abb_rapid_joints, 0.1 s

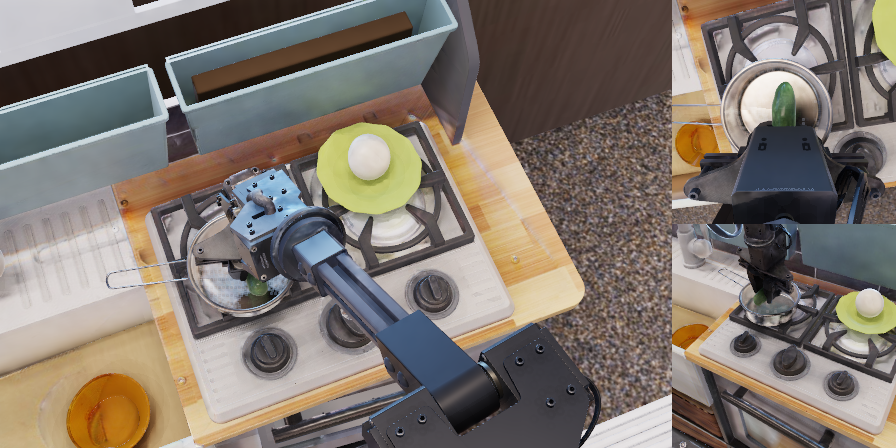R joints 10 6 28 3 46 20, 301 65 94, 15 5 -99, -17 -98 -8, 18. Camera -15 117 843, 40 -16 -90, -33 -94 2
MoveAbsJ [10.3,6.3,28.0,3.0,46.0,19.5], vmax, fine, tool0;
g_MoveTo 18.0;

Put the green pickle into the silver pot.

MoveAbsJ [12.2,8.5,28.0,1.1,44.4,21.5], vmax, fine, tool0;
g_MoveTo 4.3;
